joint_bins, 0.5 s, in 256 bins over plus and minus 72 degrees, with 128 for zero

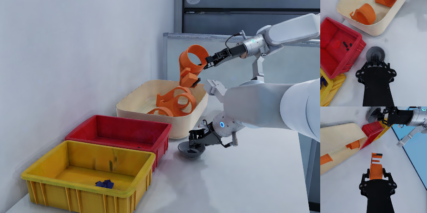R joints 50 70 -67 -95 -77 -9 -23, 532 -188 220, 65 74 -19, -55 62 56, 50. L joints -69 36 97 -95 -64 27 14, 515 4 43, 57 -48 -67, -77 -59 -24, 10. Camera 339 814 453, 30 -89 -35, -95 -32 0

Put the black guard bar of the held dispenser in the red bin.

128 128 128 128 128 128 128 33 117 125 134 123 149 137 117 42
